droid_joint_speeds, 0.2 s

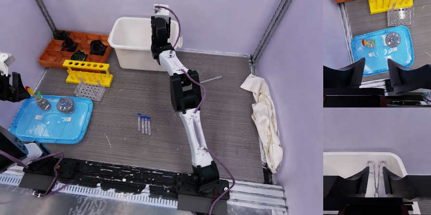R joints 24 151 134 14 22 0, 693 -59 201, 100 4 -3, 4 -100 0, 36. L joints 48 63 63 -63 37 49, 212 422 212, 69 -12 -71, -17 -99 0, 59. Camera -171 -168 828, 53 7 -85, 13 -99 0

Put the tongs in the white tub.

[0.04, -0.42, -0.63, 0.19, 0.03, 0.01, 0.58, 0.00, 0.00, 0.00, 0.00, 0.00, 0.00, 0.31]
